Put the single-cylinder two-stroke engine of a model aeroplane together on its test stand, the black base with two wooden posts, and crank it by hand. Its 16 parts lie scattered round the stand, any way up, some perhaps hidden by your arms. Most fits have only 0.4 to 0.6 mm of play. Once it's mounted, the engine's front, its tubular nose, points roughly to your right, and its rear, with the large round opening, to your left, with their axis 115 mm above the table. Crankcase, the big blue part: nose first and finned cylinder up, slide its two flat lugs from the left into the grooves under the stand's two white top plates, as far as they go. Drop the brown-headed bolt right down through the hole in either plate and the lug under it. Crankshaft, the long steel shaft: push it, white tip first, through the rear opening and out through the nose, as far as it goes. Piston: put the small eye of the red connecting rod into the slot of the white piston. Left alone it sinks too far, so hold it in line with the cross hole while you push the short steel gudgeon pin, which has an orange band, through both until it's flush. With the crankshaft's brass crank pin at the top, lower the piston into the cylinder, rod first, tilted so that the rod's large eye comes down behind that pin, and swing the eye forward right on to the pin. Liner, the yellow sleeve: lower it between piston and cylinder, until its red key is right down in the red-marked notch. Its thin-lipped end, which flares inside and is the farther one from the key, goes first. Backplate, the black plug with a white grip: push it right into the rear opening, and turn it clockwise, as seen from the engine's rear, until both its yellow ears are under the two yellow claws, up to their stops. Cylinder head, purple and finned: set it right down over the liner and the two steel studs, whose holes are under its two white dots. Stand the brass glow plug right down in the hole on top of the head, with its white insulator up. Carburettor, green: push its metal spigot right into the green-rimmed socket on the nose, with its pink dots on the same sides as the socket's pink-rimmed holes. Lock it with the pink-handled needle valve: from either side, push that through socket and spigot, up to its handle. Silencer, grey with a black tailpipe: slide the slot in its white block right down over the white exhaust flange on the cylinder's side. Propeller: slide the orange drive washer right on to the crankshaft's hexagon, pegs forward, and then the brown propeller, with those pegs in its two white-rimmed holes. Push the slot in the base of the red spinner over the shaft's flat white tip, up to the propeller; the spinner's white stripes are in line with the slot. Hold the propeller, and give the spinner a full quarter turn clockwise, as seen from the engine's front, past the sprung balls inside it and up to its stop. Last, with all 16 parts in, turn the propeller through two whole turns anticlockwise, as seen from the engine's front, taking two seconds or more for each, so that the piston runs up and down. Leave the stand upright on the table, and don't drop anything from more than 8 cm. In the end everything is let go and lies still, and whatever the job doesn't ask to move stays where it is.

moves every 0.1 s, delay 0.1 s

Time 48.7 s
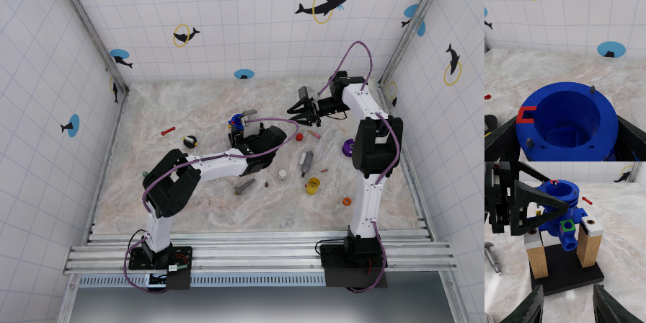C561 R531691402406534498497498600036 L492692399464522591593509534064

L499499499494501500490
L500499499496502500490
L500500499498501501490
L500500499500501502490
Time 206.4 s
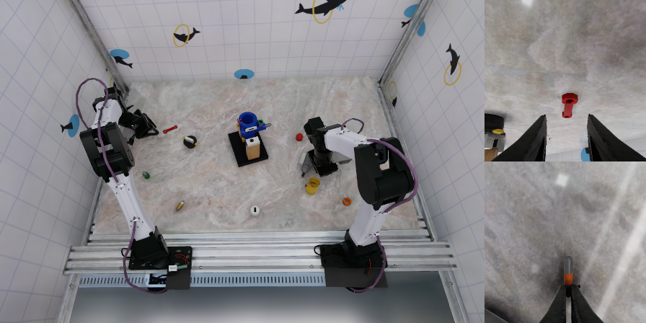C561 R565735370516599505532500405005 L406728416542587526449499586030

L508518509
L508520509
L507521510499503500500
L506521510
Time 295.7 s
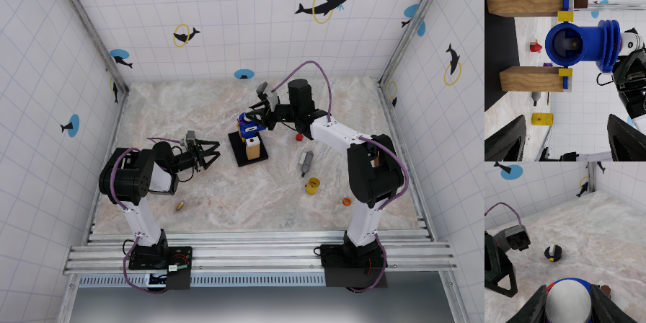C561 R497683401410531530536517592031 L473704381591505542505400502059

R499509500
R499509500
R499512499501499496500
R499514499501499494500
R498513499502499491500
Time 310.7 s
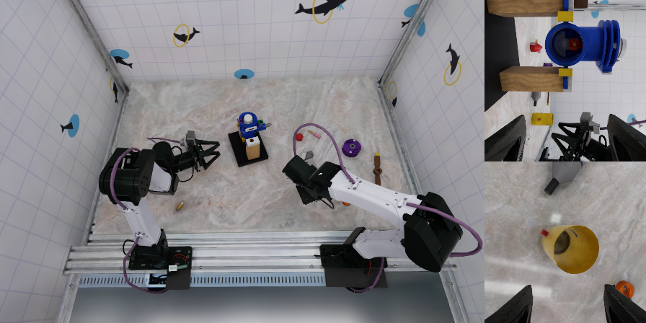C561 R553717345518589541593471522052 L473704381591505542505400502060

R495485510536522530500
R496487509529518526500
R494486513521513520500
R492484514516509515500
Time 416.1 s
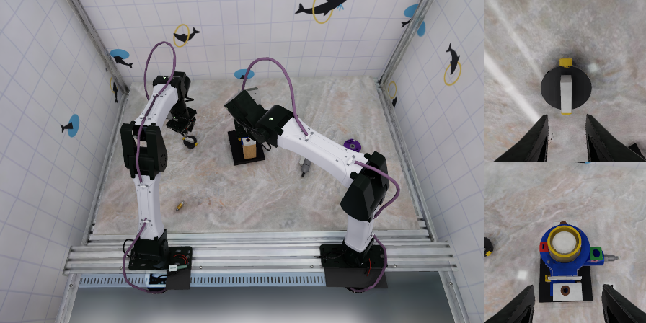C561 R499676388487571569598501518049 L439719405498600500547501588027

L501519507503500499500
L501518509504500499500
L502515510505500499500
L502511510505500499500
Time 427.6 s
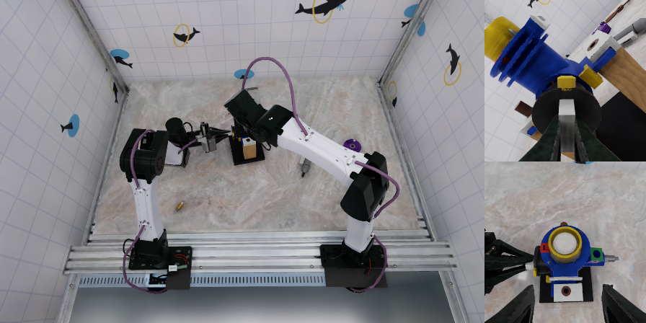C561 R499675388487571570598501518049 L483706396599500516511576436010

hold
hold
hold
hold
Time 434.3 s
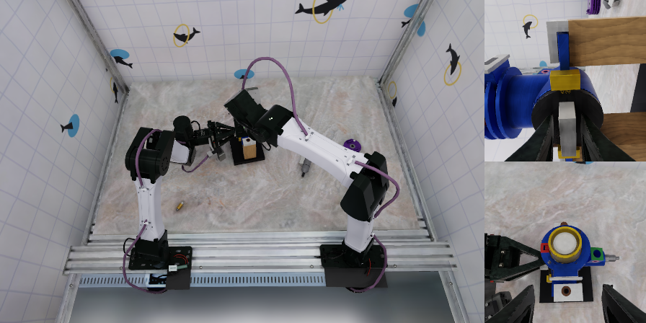C561 R499675388487571570598501518049 L489707397599501515499600504020

L498501499
L498501499
L498501499
L498501499
hold
hold
L500501498
L500501498
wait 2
R511502507498497499500 L489500496500501500500
R521504514497494498500 L478500494500502500500
R543509521495493497500 L463500492
R562513525495494496500 L452498492501500500500
R573511520495493497500 L456496491
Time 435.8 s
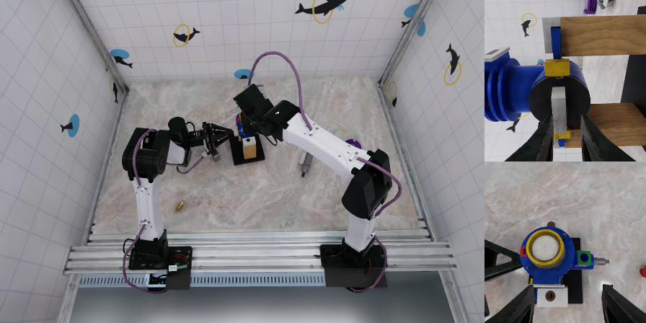C561 R507680393488575565598499520049 L483709397599502516498600501020

R574504515497491499500 L466492490503501500500
R572501508499489501500 L483487491505503500500
R571503504500487502500 L493485492506503500500
R570506497502486502500 L498484494506503500500
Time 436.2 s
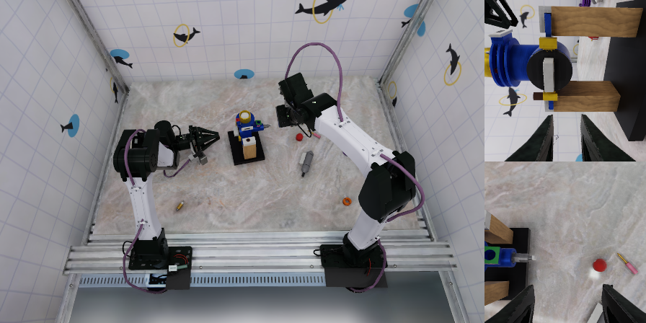C561 R534686399490580559598498520049 L472711396598502519498600497020

R569507492503485503500 L498484495506503500500
R566505487507485503500 L498484495506502500500
R564501486510485503500 L498484496506502500500
R560505488515486502505 L498485497506501500500
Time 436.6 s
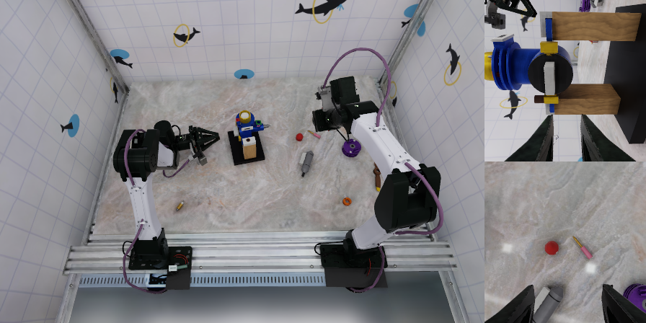C561 R562692397486582556597500525049 L472711395599502517498600498020

R557509492518487501505 L498488498505501500500
R551525499517487500511 L498494499
R546536507517488499508
R539547504514489499515
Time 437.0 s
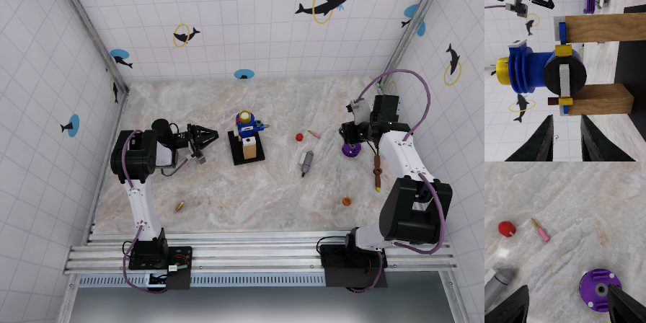C561 R584700393482576562596499528059 L472707395599501516498600503020

R535560498510490500512
R525554491506492502512
R517542489505494502506
R505518495506494501500
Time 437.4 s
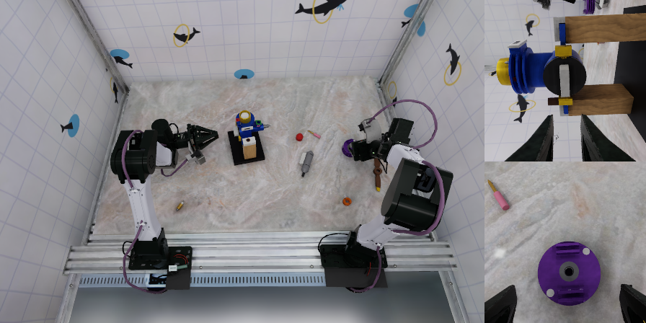C561 R597721389480575563595501530076 L472707395599501516498600503020

R499505499506495501500
R496499501505495501500
R496501499504496502500
R496502498502497502500
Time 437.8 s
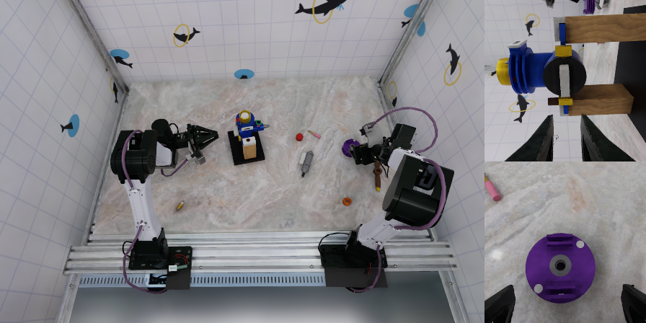C561 R599723389479573565595498533077 L472707395599501516498600503020

R496503497501497502500
R496504497501498502500
R497503497
R498503498
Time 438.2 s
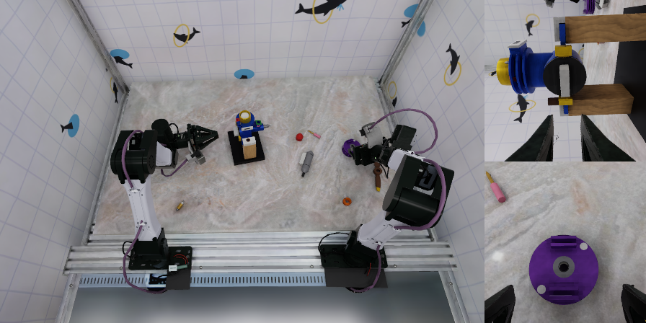C561 R598723389476571566594499535077 L472707395599501516498600503020

hold
hold
hold
hold
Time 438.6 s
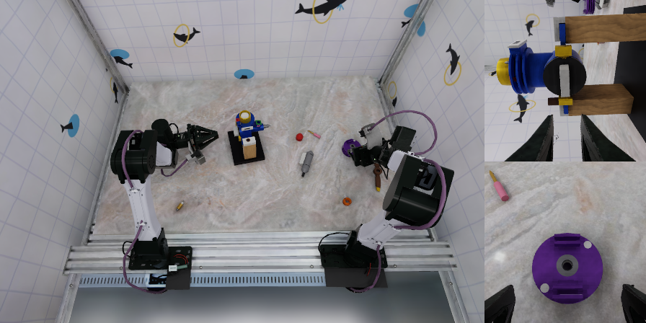C561 R597723389475571566594500535077 L472707395599501516498600503020

R499506505
R498510510
R497512513
R496509514
R496504515
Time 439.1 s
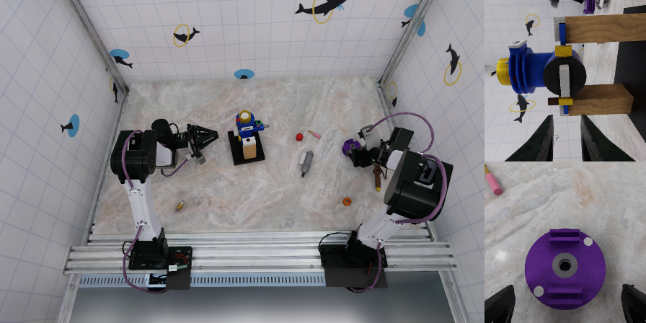C561 R597728390475572565593501535077 L472707395599501516498600503020

R498500514502502498500
R499500513502502498500
R500501512501503498500
R499504511
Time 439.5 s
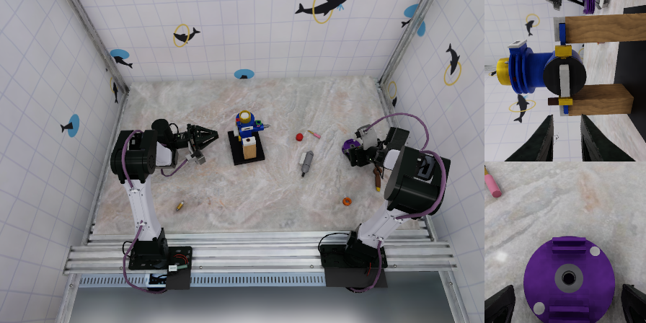C561 R596729392474571566593501536077 L472707395599501516498600503020

R499504510499503499500
R500501509
R502499508
R502496508500502498500
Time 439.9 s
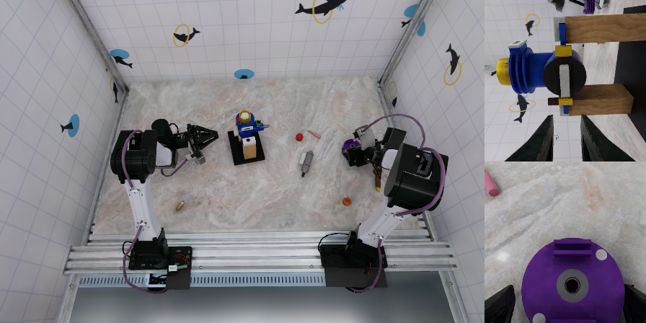C561 R595732393473571565593502536077 L472707395599501516498600503020

R502496508500502498500
R502496508500502498500
R502496508500502498500
R502496507
R502498504
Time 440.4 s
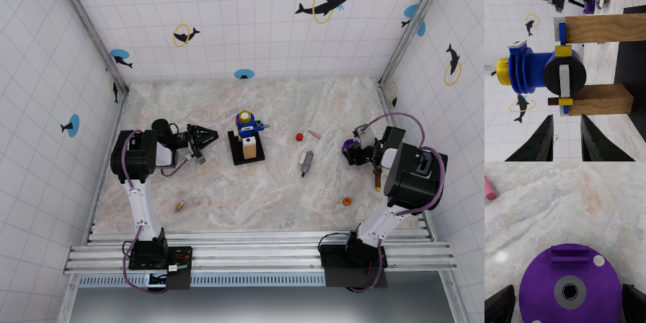C561 R595731394474571566593501536077 L472707395599501516498600503020

hold
hold
hold
hold
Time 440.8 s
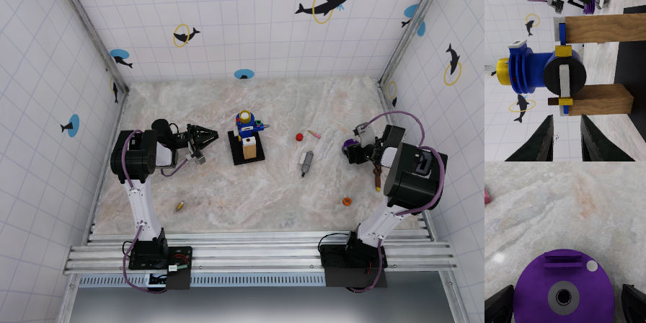C561 R596731395476571566594500534077 L472707395599501516498600503020

hold
R499500499500500500492
R499500499500500500492
R499500499500500500484
R500500499500500500484
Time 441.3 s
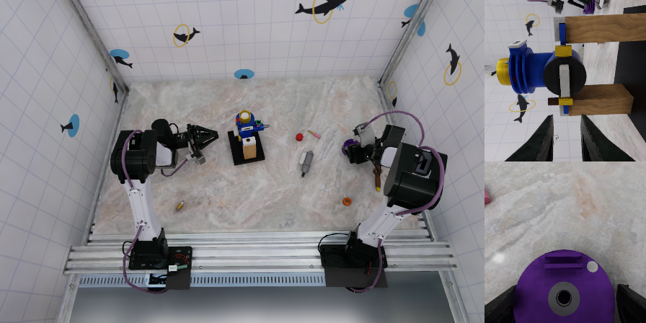C561 R596731395476571566594500534067 L472707395599501516498600503020

R500500499500500500484
R500500499500500500484
R500500499500500500492
R500500499500500500492
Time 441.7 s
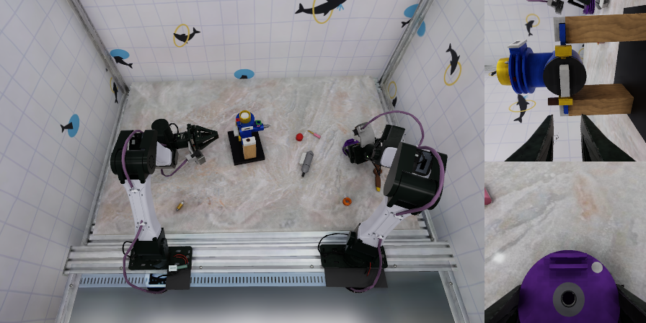C561 R596731395476571566594500534063 L472707395599501516498600503020

R500500499500500500492
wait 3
R498493497497501501490
R495485494494503502490
R484480497491504502490
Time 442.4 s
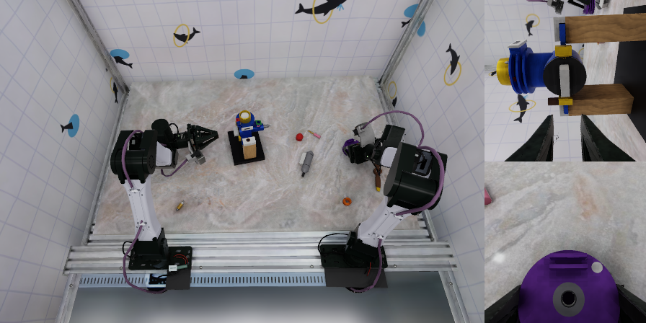C561 R596731395476572565594500534063 L472707395599501516498600503020

R472475502489505501490
R454465512491505499490
R445456518493506498490
R438449515496508497490
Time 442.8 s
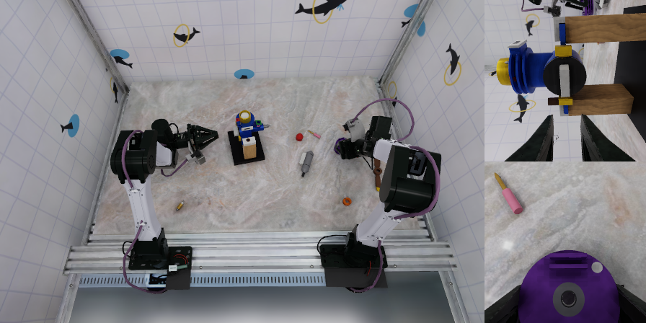C561 R584727396476579556594505533063 L472707395599501516498600503020

R438446510497510497490
R440445501498511496490
R443444495499512496490
R445442495501512496490
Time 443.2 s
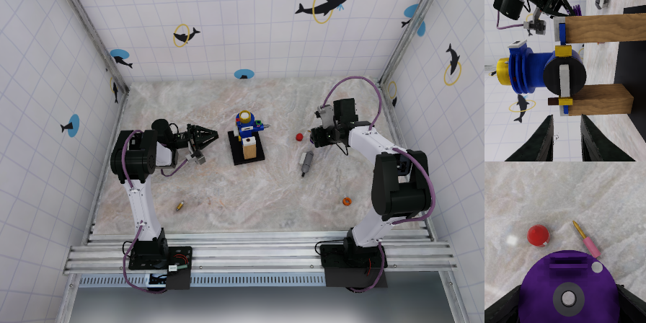C561 R559714399479583552594503533063 L472707395599501516498600503020

R447441498503512497490
R447439508505512498490
R447442516505512498490
R445451517505513498490
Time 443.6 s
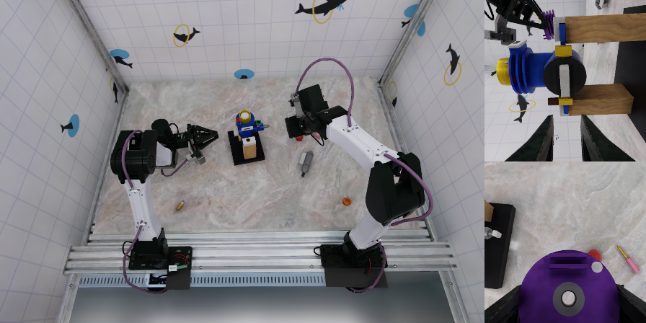C561 R536696399483581556596500529063 L472707395599501516498600503020

R443460513504513497490
R441463504505511498490
R439458501507510500490
R446457501510509503490
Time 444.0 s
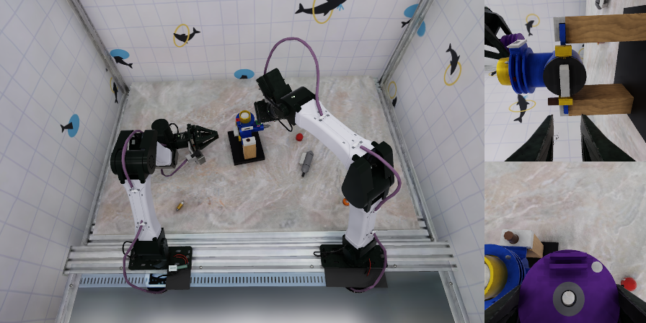C561 R512682403485578561597499525063 L472707395599501516498600503020

R453458502512508506490
R474479502509508504490
R488495503506507502490
R501512503503506499490
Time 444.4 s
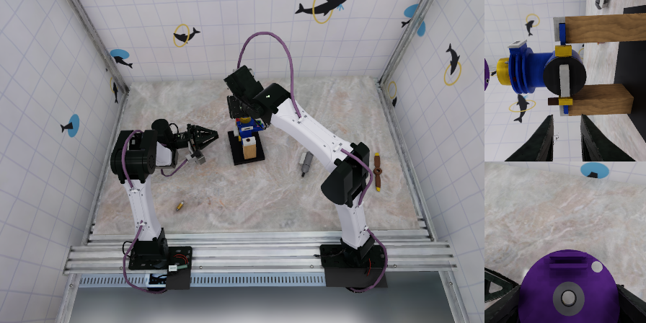C561 R494672401481571567597504524063 L472707395599501516498600503020

R506521504501506497490
R506516504502505497490
R503498507505504500490
R501488510507503502490
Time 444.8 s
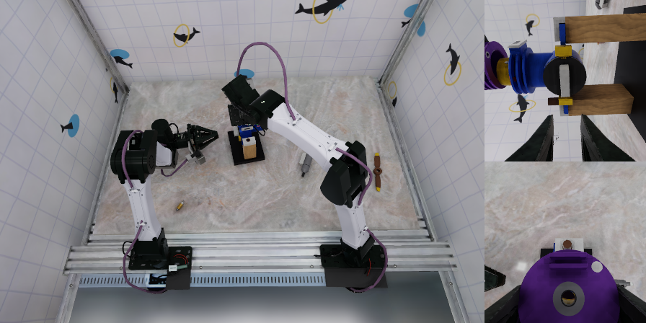C561 R496680400486575564598500521063 L472707395599501516498600503020

R501488509507503502490
R501488508507503502490
R501488508506503502490
R502489507505503502490
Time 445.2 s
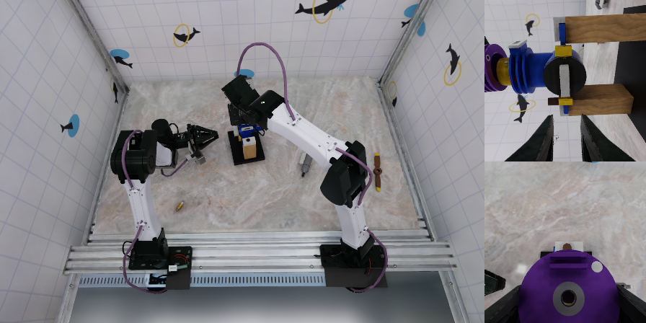C561 R495680401487574566598500520063 L472707395599501516498600503020

R501489504504502502490
R500491502503501502490
R501493501
R501494500
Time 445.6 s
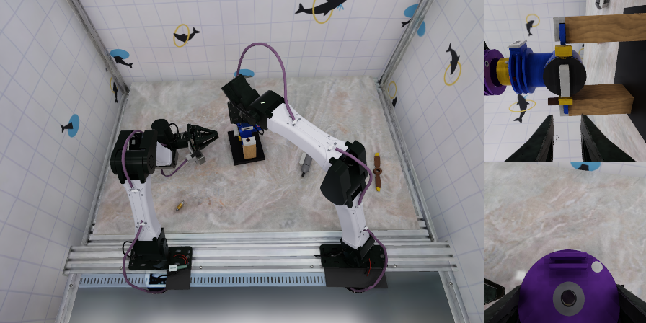C561 R495679402487572568598500518063 L472707395599501516498600503020

R501495498
R501496498
R501496498
R501496498
R501496498
R501498499
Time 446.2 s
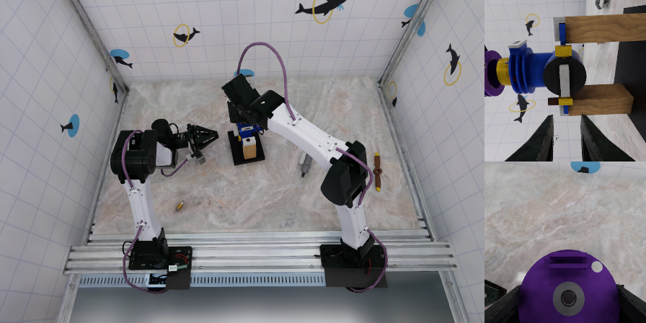C561 R495678402487571569598501518063 L472707395599501516498600503020

hold
R500502499
R500503499
R500503499
R500502499
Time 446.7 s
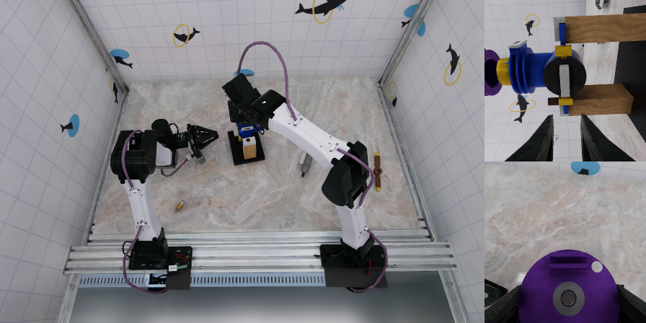C561 R496677402486571569598501518063 L472707395599501516498600503020

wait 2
R499504500
R498507500
R498506500
R498504500
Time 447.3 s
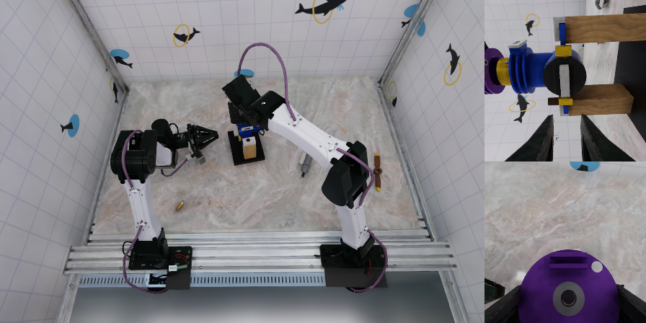C561 R496679402487572568598500518063 L472707395599501516498600503020

R498501501
R498501502
R497499502
R497499502
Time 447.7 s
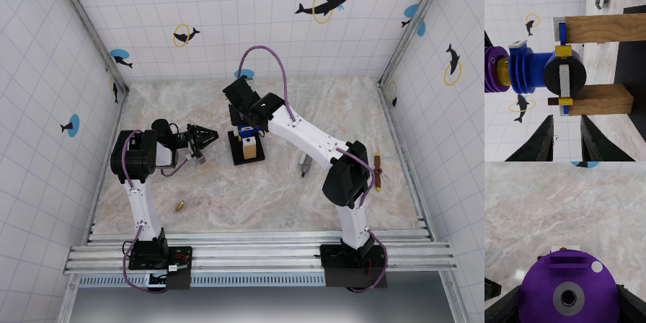C561 R496680401488572568598500518063 L472707395599501516498600503020

R497500502
R498501502
R498502501
R498503501
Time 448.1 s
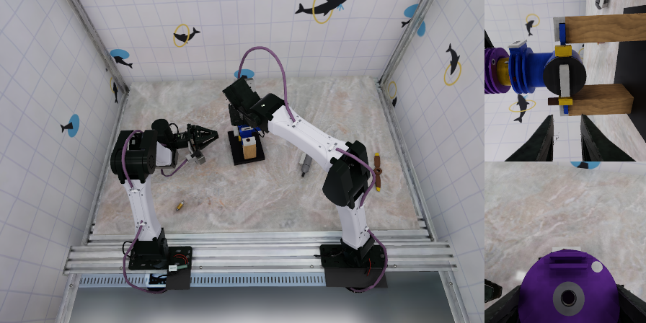C561 R496681402487572569598500518063 L472707395599501516498600503020

R499504500
R499504500
R499503500
hold
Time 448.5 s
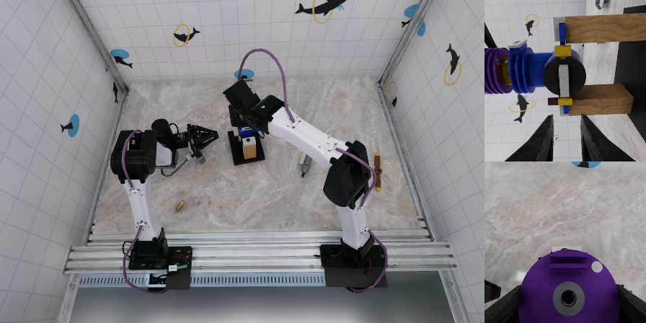C561 R496682402487572569598500518063 L472707395599501516498600503020

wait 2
R499501501
R499503501
R499504501
R499505501
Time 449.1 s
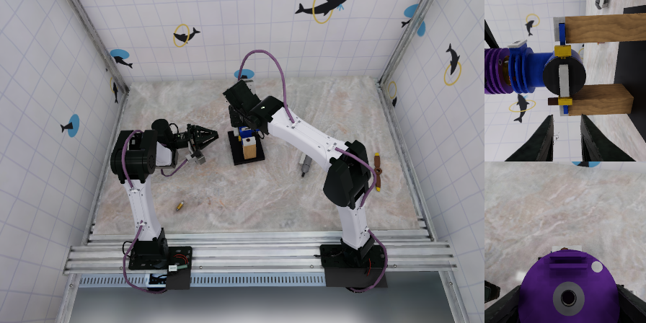C561 R496683402487572569598500518063 L472707395599501516498600503020

R499503501
R499503500
R499502500
R499502500
